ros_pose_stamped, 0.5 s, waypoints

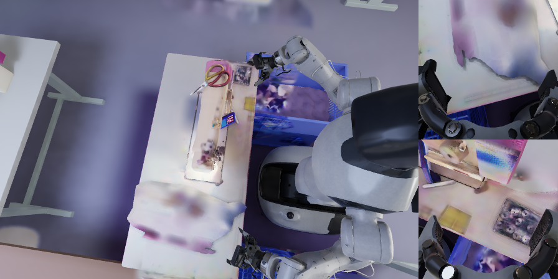R 352 -450 148, 74 30 -60, 37 -93 0, 121. L 354 358 168, 78 -19 -60, -25 -97 -1, 121. Camera 476 192 1208, 3 -25 -97, -99 -14 0
right_pose: {position: {x: 0.3522, y: -0.4498, z: 0.1477}, orientation: {x: -0.879, y: -0.170, z: -0.437, w: 0.083}}
right_gripper: {position: 0.1206}
left_pose: {position: {x: 0.3545, y: 0.3577, z: 0.1684}, orientation: {x: 0.886, y: -0.114, z: 0.446, w: 0.052}}
left_gripper: {position: 0.1206}

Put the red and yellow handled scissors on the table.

right_pose: {position: {x: 0.3536, y: -0.4287, z: 0.2342}, orientation: {x: -0.908, y: -0.238, z: -0.338, w: 0.071}}
right_gripper: {position: 0.0489}
